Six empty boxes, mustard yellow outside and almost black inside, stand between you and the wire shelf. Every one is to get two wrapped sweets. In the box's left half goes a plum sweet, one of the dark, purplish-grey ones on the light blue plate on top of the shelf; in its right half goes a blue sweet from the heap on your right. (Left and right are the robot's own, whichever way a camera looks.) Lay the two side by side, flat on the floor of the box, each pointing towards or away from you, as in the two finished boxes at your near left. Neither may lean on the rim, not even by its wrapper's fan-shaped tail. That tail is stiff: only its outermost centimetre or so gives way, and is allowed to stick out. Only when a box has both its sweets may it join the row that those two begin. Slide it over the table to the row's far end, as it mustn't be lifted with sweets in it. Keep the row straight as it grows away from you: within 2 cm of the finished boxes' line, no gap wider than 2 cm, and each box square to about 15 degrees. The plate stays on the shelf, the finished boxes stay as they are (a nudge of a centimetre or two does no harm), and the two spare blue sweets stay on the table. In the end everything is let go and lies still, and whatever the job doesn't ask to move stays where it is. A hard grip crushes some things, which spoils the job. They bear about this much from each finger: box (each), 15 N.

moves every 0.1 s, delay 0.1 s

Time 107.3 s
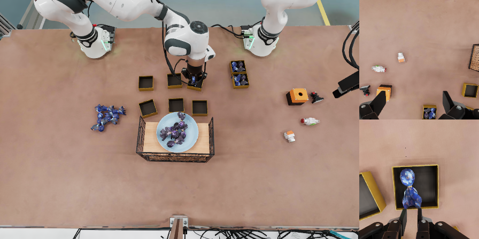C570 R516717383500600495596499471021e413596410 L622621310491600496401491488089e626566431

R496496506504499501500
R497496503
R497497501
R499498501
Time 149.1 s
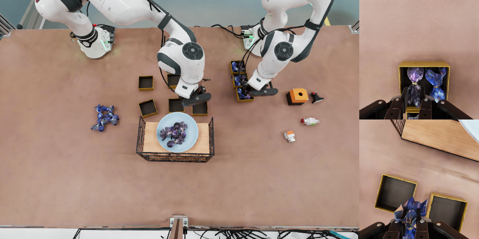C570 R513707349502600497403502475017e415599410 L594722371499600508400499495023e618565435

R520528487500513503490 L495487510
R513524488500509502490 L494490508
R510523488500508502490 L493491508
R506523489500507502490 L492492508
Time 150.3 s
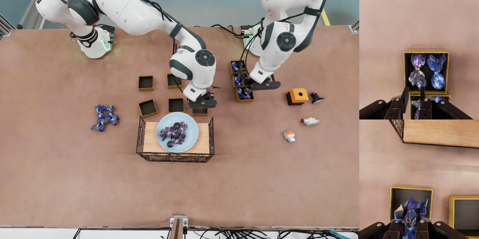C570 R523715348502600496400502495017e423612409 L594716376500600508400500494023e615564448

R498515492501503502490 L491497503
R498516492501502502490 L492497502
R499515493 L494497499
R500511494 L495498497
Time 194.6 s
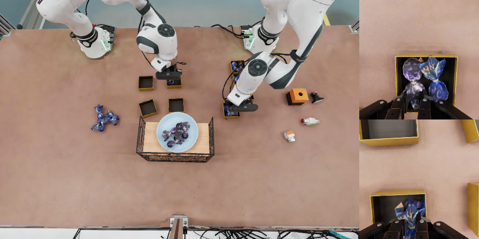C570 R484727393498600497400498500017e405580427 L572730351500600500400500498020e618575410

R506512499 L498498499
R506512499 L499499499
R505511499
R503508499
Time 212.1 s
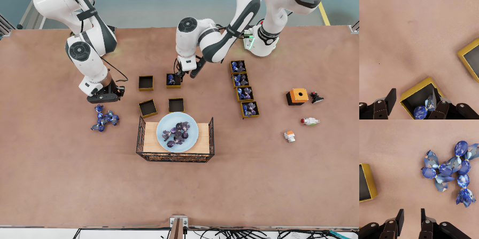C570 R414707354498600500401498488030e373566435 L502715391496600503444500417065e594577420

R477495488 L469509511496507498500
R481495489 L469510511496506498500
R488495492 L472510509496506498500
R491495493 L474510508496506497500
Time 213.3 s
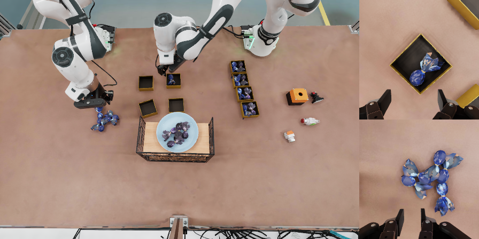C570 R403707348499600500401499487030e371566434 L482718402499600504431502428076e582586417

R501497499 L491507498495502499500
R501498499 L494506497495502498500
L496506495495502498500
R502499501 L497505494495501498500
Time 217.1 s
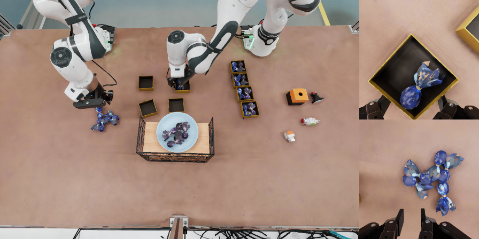C570 R403706347500600500401500487030e371566434 L497733391500600500430500429076e583588412

L543492481
L537493485
L541493482500500500500
L543492480500499500500
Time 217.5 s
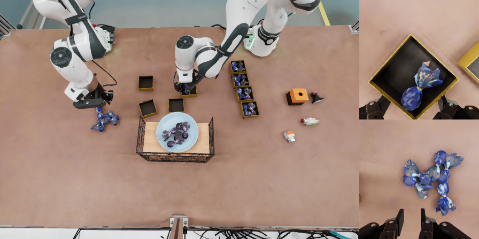C570 R403706347500600500401500487030e371566434 L506733383500600500431500428076e588586410

L537492485
L540491483500499500500
L542491482501499500500
L536491487
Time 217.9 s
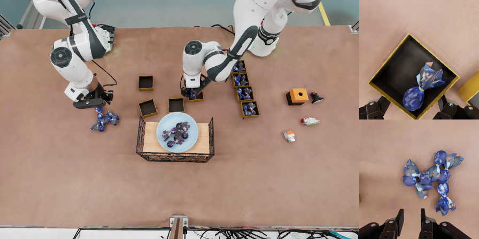C570 R403706347500600500401500487030e371566434 L514733376501600499432500427076e592585409

L539492484501498500500
L541492483
L535492488
L538492485501498501500
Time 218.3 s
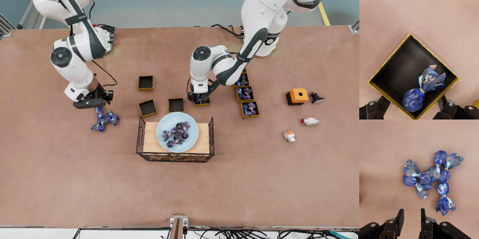C570 R403706347500600500401500488030e371566434 L523733369501600499433500426076e595583408

L539492483
L534492488
L536492484502498501500
L537492482502498501500
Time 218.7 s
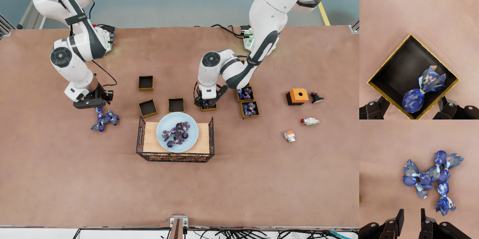C570 R403706347500600500401500488030e371566434 L532734361501600498434500425076e599583406

L531492486
L533492482501498501500
L533492479
L527492484501498501500
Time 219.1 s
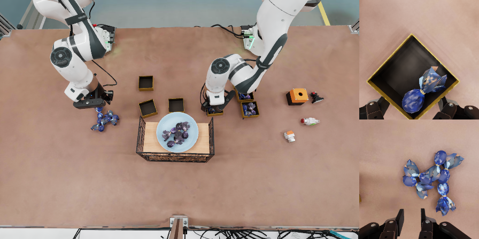C570 R403706347500600500401500488030e371566434 L540734354501600499436500423076e603583405

L528492479
L527492474501498501500
L521492478
L522493474502498501500
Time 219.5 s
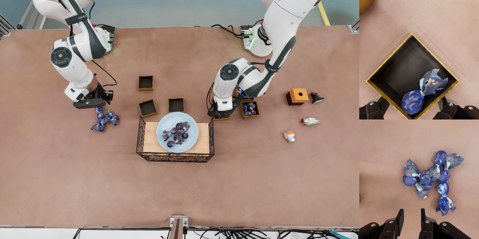C570 R403706347500600500401500488030e371566434 L548734346501600498438499422076e606583403

L522495473502498501500
L518497477503499501500
L517499478503499501500
L514501481504499501500
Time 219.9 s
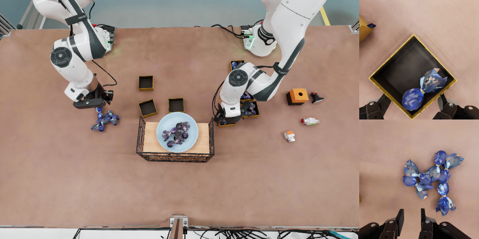C570 R403706347500600500401500488030e371566434 L554732337501600496439498421076e608583402

L512501484504499501500
L510501486504499501500
L508501490504499501500
L506501492504500501500
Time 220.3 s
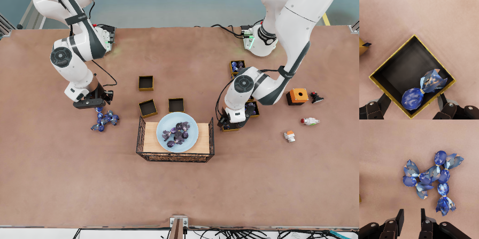C570 R403706347500600500401500488030e371566434 L558732331501600496440498420076e610584400

L506500494504500501500
L505500495504500501500
L506499495504500501500
L506499495504500501500
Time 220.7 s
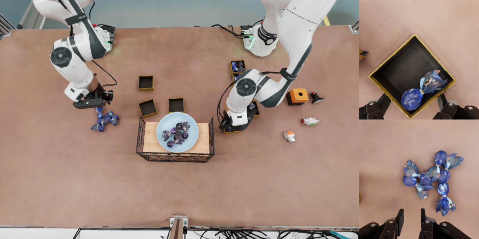C570 R403706347500600500401500488030e371566434 L560732328501600497440498420076e611585399

L505499496504500501500
L503500499504500501500
L501500501504500501500
L500501503504500501500
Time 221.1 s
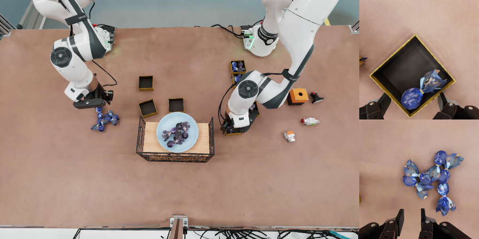C570 R403706347500600500401500488030e371566434 L561731326501600497441498420076e611585398

L500501504504500501500
L500500504503500501500
L500500504503500501500
L500500503503500501500
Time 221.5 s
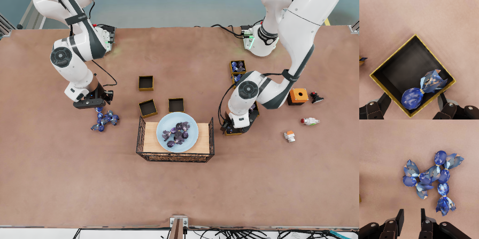C570 R403706347500600500401500487030e371566434 L561731326501600498441499419076e611586398

L500500502
hold
hold
hold
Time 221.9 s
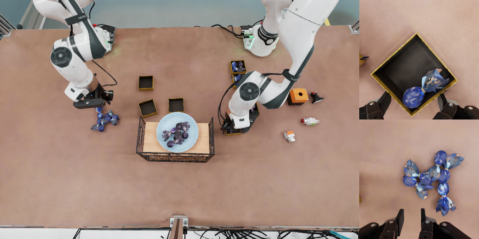C570 R403706347500600500401500487030e371566434 L561731327501600500441500419076e611586398

hold
R490500500500497500500 L498492502
R480500501500495500500 L495484504
R472500501500493500500 L494469504499499500500
R468500501500491500500 L493456505499498500500
R470499501500492500500 L495449505
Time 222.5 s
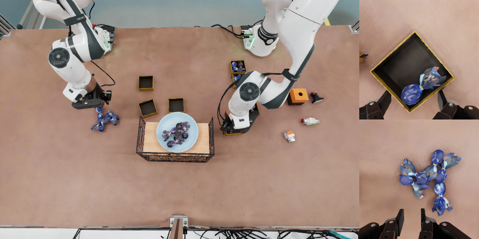C570 R400707348500600500401500485030e370566434 L560729327500600501442500419076e611585399

R470504501500491500500 L495444504498496500495
R469510502500489500500 L496443502498493500495
R467515502500488500500 L495443501498491501495
R474513502500490500500 L498457502498492500500
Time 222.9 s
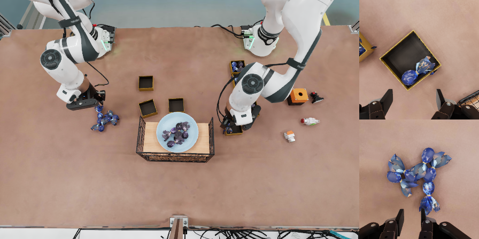C570 R392709348500600500403500478030e369566434 L557715326499600500445499417071e612580405

R478515500500492500500 L497458501498491500500
R483517499500492500500 L495457501498490500500
R483520498500492500500 L493452499498489501500
R486519497501493500500 L495460500498491500500
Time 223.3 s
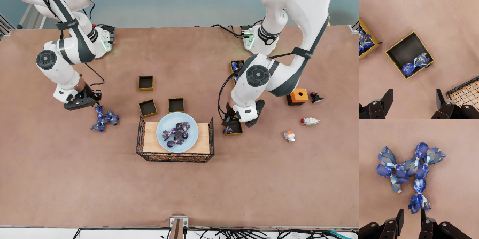C570 R386712349500600500404500471030e368566433 L555704324497600499451498413071e612576411

R489516496501495500500 L495457500498490500493
R493511495501497500500 L494456501498489500493
R496508495 L492451500498488500493
R496506495 L494460501498491500500
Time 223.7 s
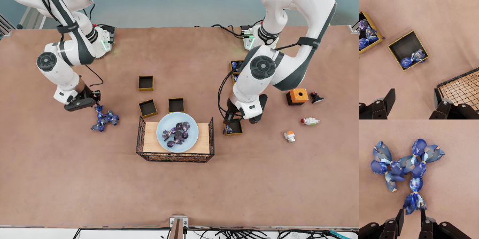C570 R384714350500600500405500468030e369566432 L552692323496600498458496409064e613573415

R496506495 L493459500498490500496
R497506495 L491458499498489501500
R498505495 L489453497498487501500
R499503496 L491462498498490500500
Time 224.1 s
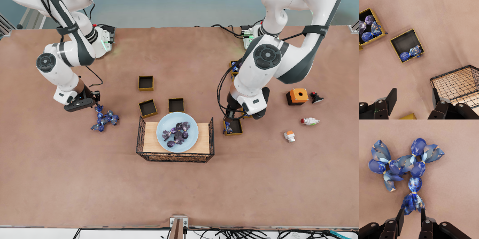C570 R383716349500600500406500467030e369567431 L549681321495600496465495406060e613572418

R500501497 L487462497498489500495
L483463495498488501495
L478460493498486501495
R501498501 L472464490498485502500
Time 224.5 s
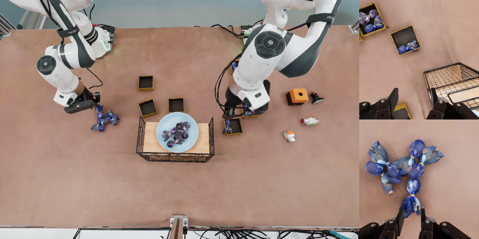C570 R383716348500600500406500466030e369567429 L545670319494600494474493404055e612571420

R501498502 L466469488499485502500
R501498502 L463482486499487502495
R501498502 L462493484499488501495
R501498502 L459504481499488501492
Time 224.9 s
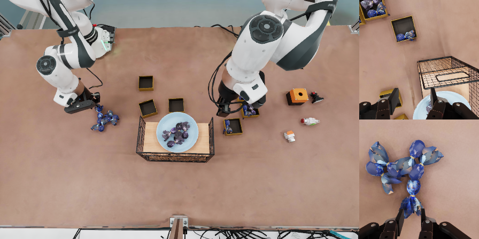C570 R383716348500600500406500466030e369567429 L535661318491599492485491401052e610572418

R501498502 L458510479499488500500
R501498502 L461510478498488499500
R501498502 L461511477498488499495
R501498502 L461511476497488499500
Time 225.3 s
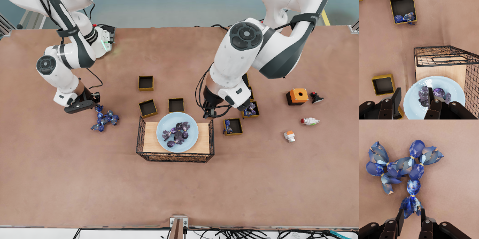C570 R383716348500600500406500466030e369567429 L522663315488599493495493400047e605577412

R501498502 L460511476497487498500
R501498502 L472508479496490497500
R501498502 L470509479496490498500
R501498502 L468510478496489498500
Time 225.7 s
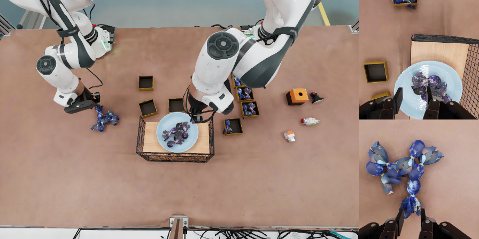C570 R383716348500600500406500466030e369567429 L509666312487599493503493400042e598584405

R501498502 L464511477496487499500
R501498502 L472509479496490498500
R501499501 L471510479496490498493
L474510479496490498493
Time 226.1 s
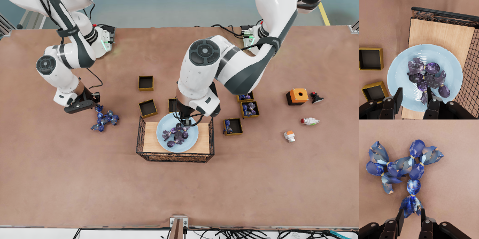C570 R383716348500600500406500466030e369567429 L499670309486599492511493401042e592591401

L475508479496490498493
L477507480496491498500
L481506482496492498500
L485505482495492498500
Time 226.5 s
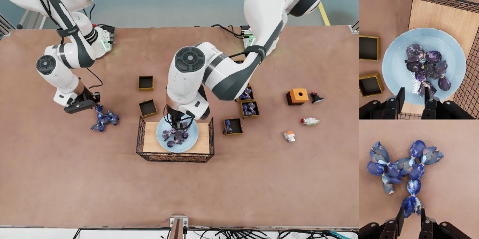C570 R383716348500600500406500466030e369567429 L491673307485599492517494402035e586598398

L489503483495493498500
L492502484495493498500
L494501486496494497500
L495501486496494497500
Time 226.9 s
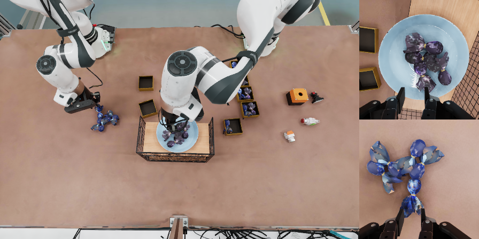C570 R383716348500600500406500466030e369567429 L486674306484598491521494402035e582604397

L495501486495494497500e484517502
L495501486495494497500e485515502
L496500489496494498500
L496499493497495499500
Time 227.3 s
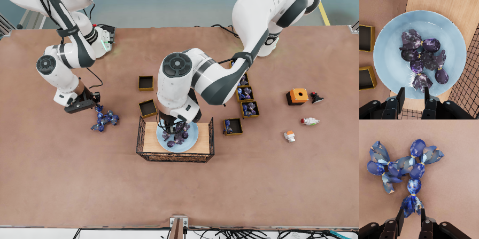C570 R383716348500600500406500466030e369567429 L485675304487598489522492403035e579607397

L498498494498495500500
L500498494499496500500
L501497494499496500500
L501498494499496500500
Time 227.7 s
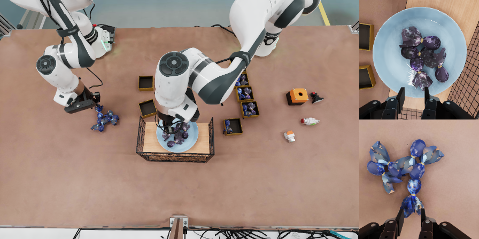C570 R383716348500600500406500466030e369567429 L484675304487598488523491403035e578609397

L500499495499496500500
L500500497
hold
hold
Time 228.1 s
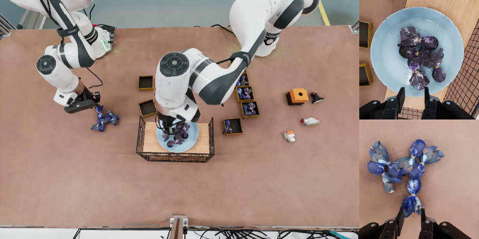C570 R383716348500600500406500466030e369567429 L484675302487598487526491404035e578609397

hold
hold
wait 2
R501506498500502500500
R502513495500503500500
